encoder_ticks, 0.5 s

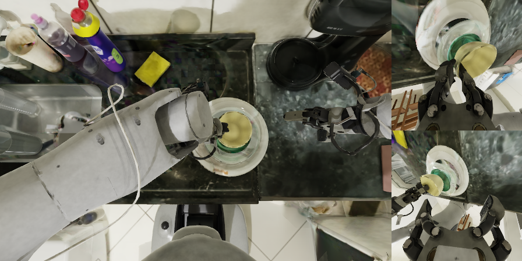R joints 55 -23 -32 -100 47 43 77, 398 -254 345, 10 46 -88, -20 -86 -47, 120. L joints 118 85 -134 -96 -115 33 -30, 383 -45 296, 6 -33 -94, 16 -93 33, 6. Camera 294 0 857, 17 3 -99, 1 -100 -3
2675,1781,1687,915,2580,2532,2922,120,3390,3012,526,954,741,2423,1701,6

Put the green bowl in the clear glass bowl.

2675,1781,1687,915,2580,2532,2922,121,3436,3026,538,941,735,2392,1747,0
